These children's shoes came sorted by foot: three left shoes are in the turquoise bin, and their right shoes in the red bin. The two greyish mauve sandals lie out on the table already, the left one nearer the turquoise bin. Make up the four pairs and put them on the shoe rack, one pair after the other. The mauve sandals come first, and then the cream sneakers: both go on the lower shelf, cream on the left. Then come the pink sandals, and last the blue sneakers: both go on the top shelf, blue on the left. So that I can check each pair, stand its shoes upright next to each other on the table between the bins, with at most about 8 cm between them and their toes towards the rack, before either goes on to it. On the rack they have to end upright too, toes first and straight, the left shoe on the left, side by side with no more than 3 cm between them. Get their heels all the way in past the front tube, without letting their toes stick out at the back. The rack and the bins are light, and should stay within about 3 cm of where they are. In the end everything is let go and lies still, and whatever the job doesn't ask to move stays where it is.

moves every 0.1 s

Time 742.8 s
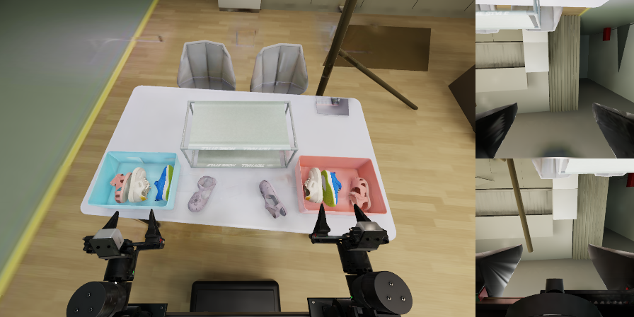C563 R564624281501511599400498501084 L431624278493512599400498493084

R496508503494498499500 L501504502495499494500
R492516507489496499500 L503509505491498487500
R483531514478491497500 L506517511481493474500
R477541520471487496500 L509524516474488464500
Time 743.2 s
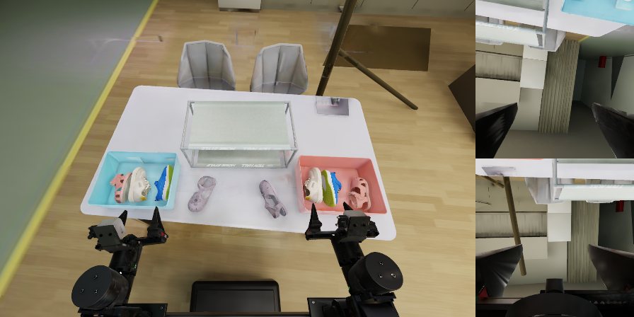C563 R560634284495534594400499495084 L433630281494532595402518487084

R471551526467484494500 L511531523469479458500
R467557530467483494500 L513538526467472456500
R466558531471483495500 L515540528469465459500
R468557531476484495500 L516540528471461462500
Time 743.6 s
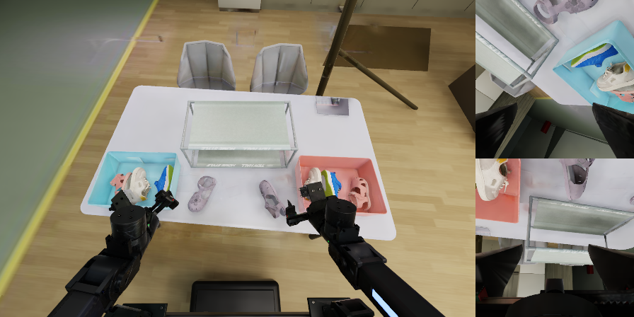C563 R549658295482572567403500474084 L439644291493572569433548443084

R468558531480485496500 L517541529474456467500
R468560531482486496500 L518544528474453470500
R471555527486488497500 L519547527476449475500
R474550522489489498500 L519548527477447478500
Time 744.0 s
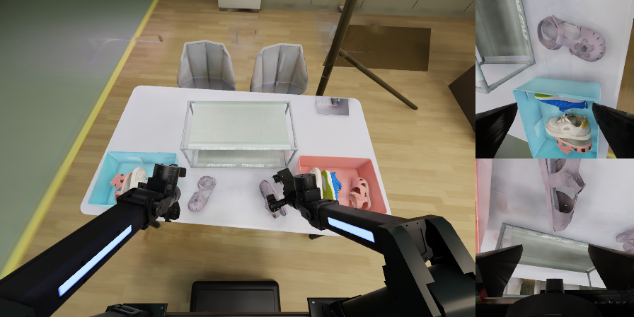C563 R538679307477586545409497459084 L448660304492592539495539408084

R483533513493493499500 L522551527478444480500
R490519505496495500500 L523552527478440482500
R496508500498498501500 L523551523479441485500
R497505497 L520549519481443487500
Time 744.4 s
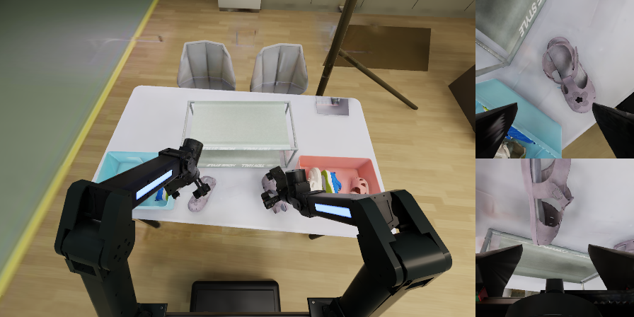C563 R535685310476588541411496455084 L457676317496599516557515419084

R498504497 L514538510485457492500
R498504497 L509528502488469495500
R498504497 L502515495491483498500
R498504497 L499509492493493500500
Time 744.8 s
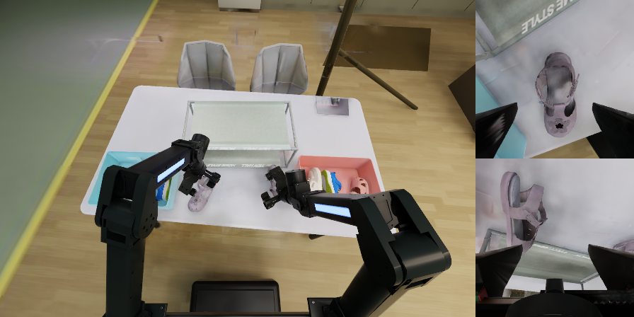C563 R535685310475588541411496455084 L462685323501600504586501449084

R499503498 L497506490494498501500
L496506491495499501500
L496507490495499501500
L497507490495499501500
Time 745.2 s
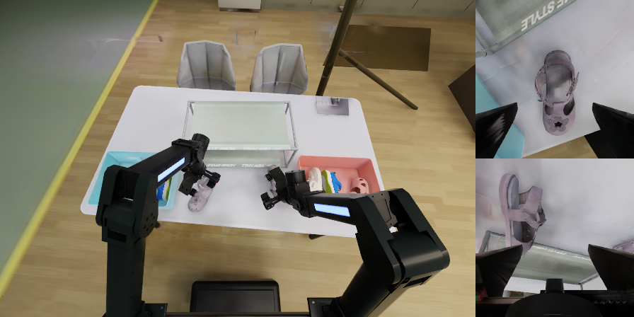C563 R535686309475588540411495454084 L461686322500600502587501451084

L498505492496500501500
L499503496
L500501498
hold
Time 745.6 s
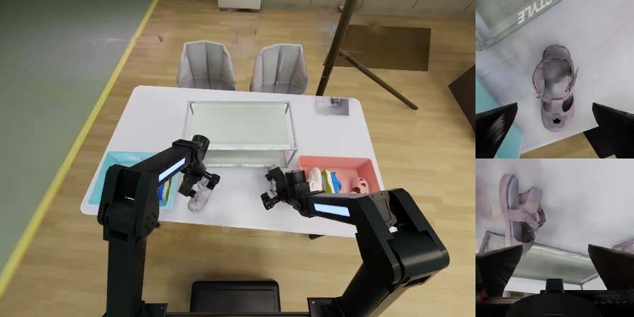C563 R535686309475588540411495454084 L461687321500600500587500451084

hold
R504501510500503499492 L499507500
R509501519500506498492 L499513500
R519505534501513497495 L499524501
R526510543501517496500 L500531502501499499500
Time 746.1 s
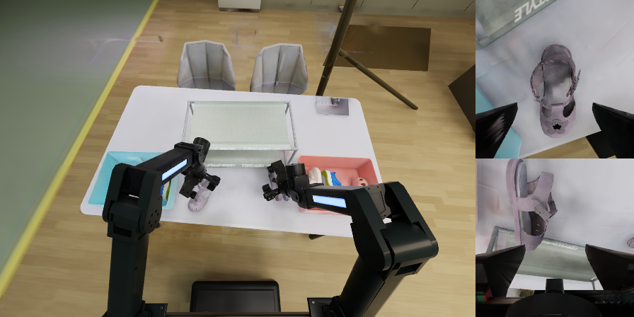C563 R538687319479588544407497463077 L461693321500600499587500451084

R522519539500515496500 L499535501
R516527530499511497500 L499533502
R507530516499505498500 L500528502
R503527509500503499500 L501524503
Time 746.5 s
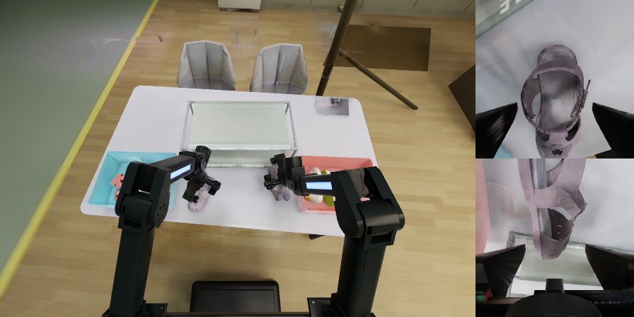C563 R542697329486588545404499474077 L460705320500600498587499451084

R499523507 L501518504
R497522507 L501515504
R496520505 L501508503
R496519504 L501504502
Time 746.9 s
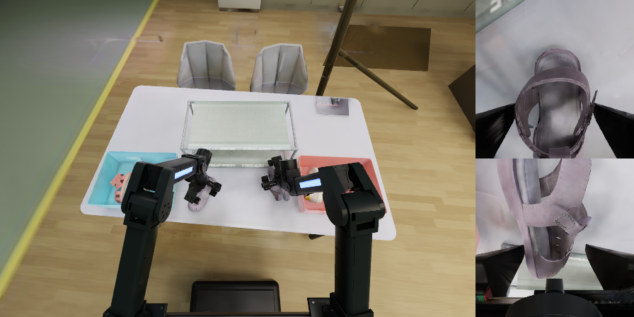C563 R540705331486588545403498474077 L461710321500600499587499451084

R498514504 L501500502
R499510503 L500500502
R501504502
R502502501
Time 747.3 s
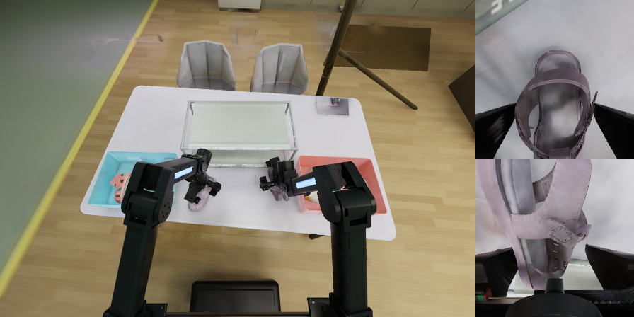C563 R539708331486588545403498474077 L461710321500600499587499451084

R502501501
R502501501
R503501500
R503501499
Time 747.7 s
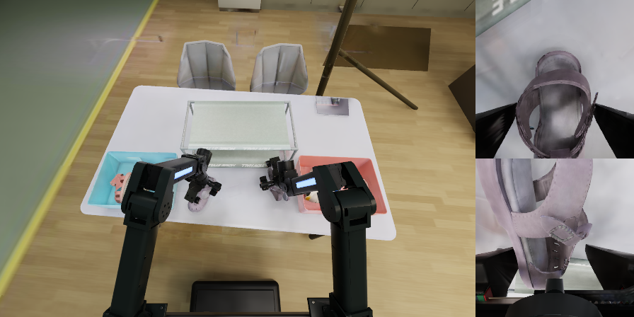C563 R539708332487588546403499474077 L461710321501600500587499451084

R502501499
hold
hold
hold
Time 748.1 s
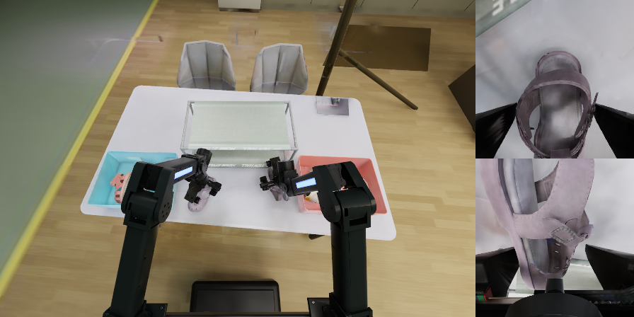C563 R540708332487588546403499475077 L461710321501600500587499452084

R501501500500500500460 L500500500500500500460
R502500501500500500460 L500500500500500500460
R503500501500500499460 L500500500500500500460
R502500501500499500460 L500500500500500500460
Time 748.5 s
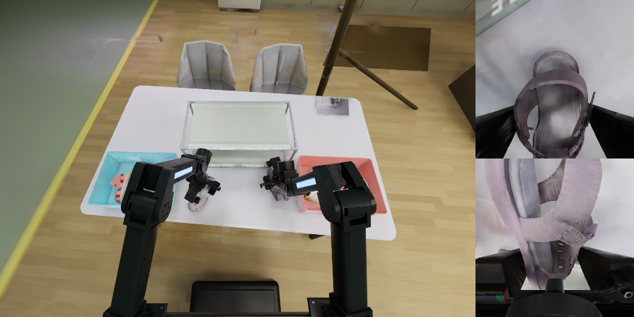C563 R540709332488588546403500475052 L461710321501600500587499452068

R502500500500499500460 L500496500500500500460
R502500500500500500460 L500492500500500500460
R502495501 L502485498500508500490
R501491501 L504479497500516501490
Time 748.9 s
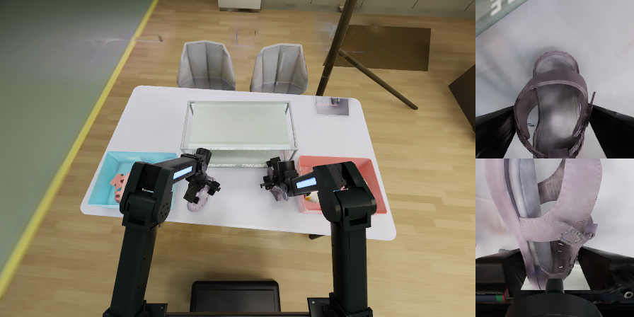C563 R540709332488588546403500475052 L461708321501600499586499450068

R494478496499502509490 L510482494501533501490
R487465494499505518490 L515488489501547500490
R473464490497508533490 L516493487500555500490
R465471486494511543490 L516494490500556500490
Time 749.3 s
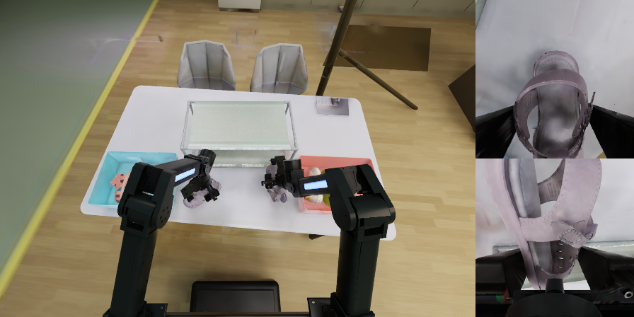C563 R535699327469584544405474483052 L466704316501600498545498411068

R460484483491510549490 L517494492500558499490
R459490486491509551490 L516494491500560499490
R469494492494506538490 L517495490499562500490
R479495495496502525490 L517495490500562500490
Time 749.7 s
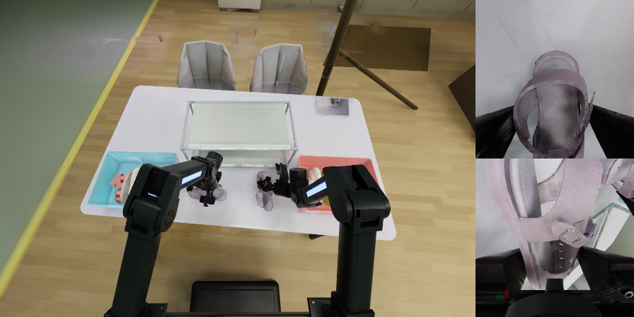C563 R523699321434564540430428499052 L472704313501600496473496404068

R490492502500500512490 L516495491500560499490
R495493503501500506490 L515496492500558499490
R498494502501499503490 L515496494500558499490
R498495502 L517496497501560499490
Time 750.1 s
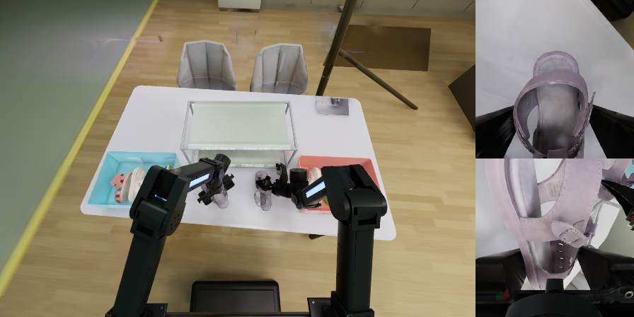C563 R522698322431560541435424501052 L477703309500600494416497445069

R498495501 L517498504503557499490
R498496500 L514500509505554499490
R498497500 L510506511506541499490
R499498501 L507512513506530500490
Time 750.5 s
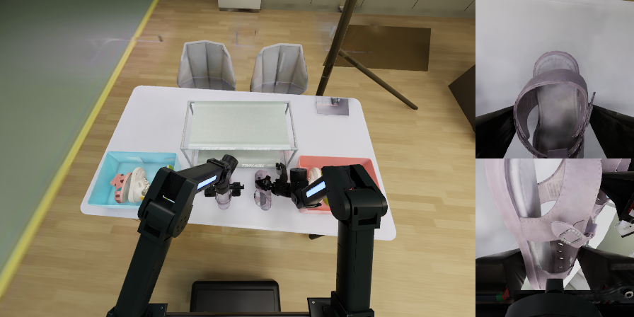C563 R522697322430558540436423500052 L482705311500600497400500501069

L504515510505516500490
L503514508504507500490
L502508506503502500490
L502504506
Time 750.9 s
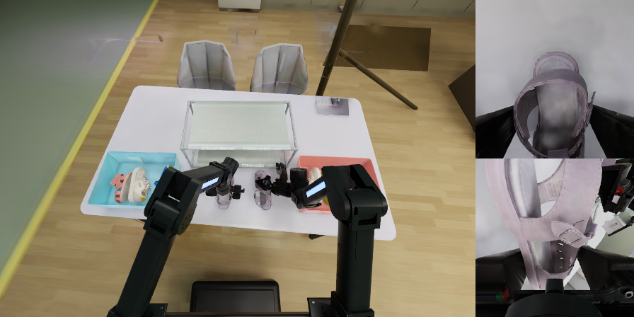C563 R522697322429558540436423499052 L483710311500600498401500511069

L502502506
L502501506
L502501506
L502501506
L502501506
L501501506
L502501506
L502501506
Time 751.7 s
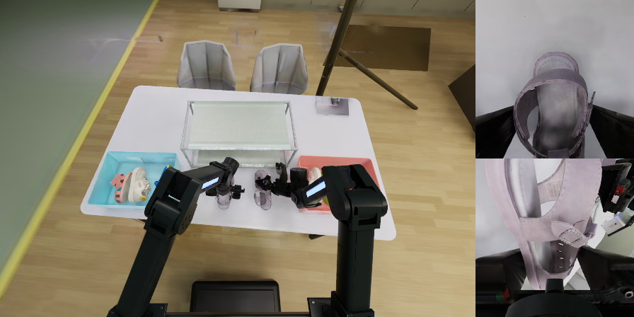C563 R522697322429558540436423499052 L483710311499600497401500511069

L502501506504501499516
L502501506505501499516
L501500506505501499513
L499498499
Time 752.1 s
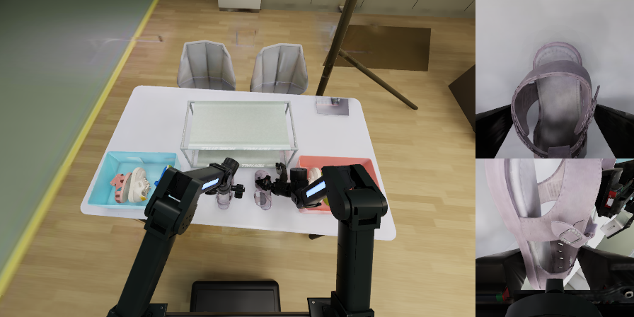C563 R522697322429558540436423499052 L483711314501600503401500511082

L499490497
L500483498
L500472498
L500466496
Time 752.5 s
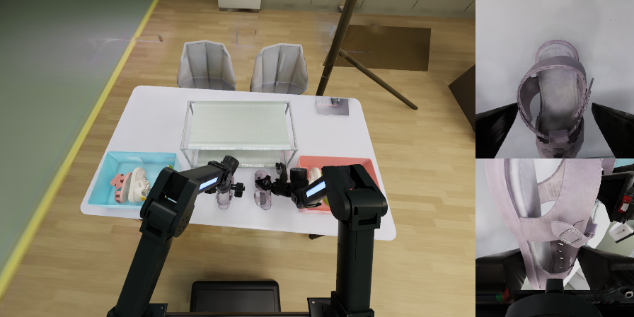C563 R522697322429558540436423499052 L483705314501600504401500512082

R493500502 L499460494501500500500
R487500504501500500490 L498456493502500500500
R471503509502501499490 L497467491508500498500
R460507513503502498490 L496480490514500496500
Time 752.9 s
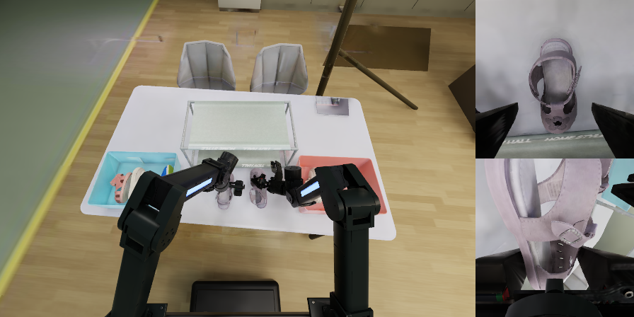C563 R514697324429557541436423497052 L482692311502599511401501513082

R464514512502502499490 L496496489522500493500
R475519510502503499490 L497501492528500491500
R491523506500504499490 L499499495530500489500
R500523504500504499490 L500495497530499489500
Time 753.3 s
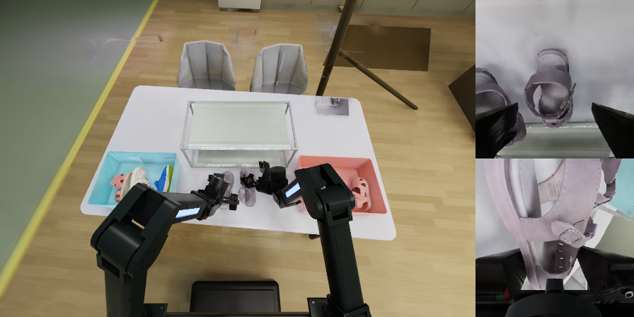C563 R505703327430557543436424496052 L479695304511592539401506514082

R501516502 L499492497529499489500
R501512502 L498490495529499488500
R501507502 L497489493526500489500
R503506501 L497488491524500490500
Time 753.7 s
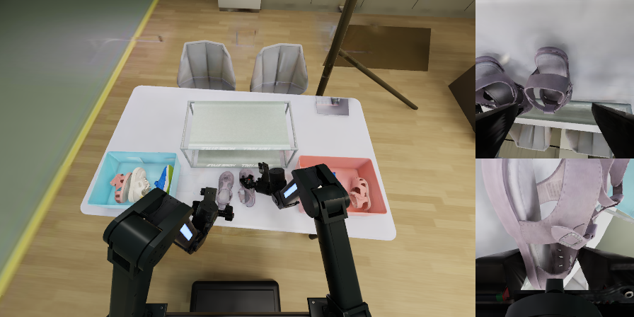C563 R505705327429556543437422496052 L477695300520573565402513516082

R503506501 L498487495519500492500
R503506501 L499487497514500494500
R503506501 L501489500508500496500
R503506501 L501493499504500498500
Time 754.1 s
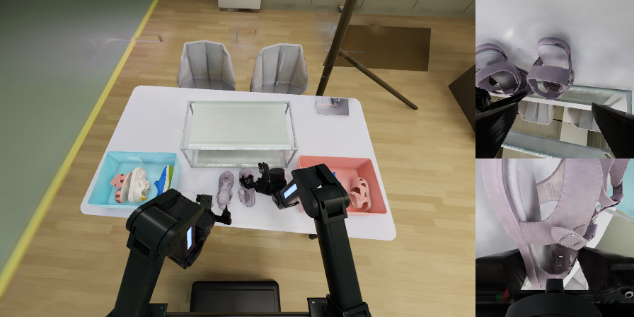C563 R504705327428555543437422496052 L477692299524562575403516518082

R504505501500501497490 L501495499
R504505501500501497490 L500497498
R504505500500501497490 L500497498
R504504500500501497490 L499497498
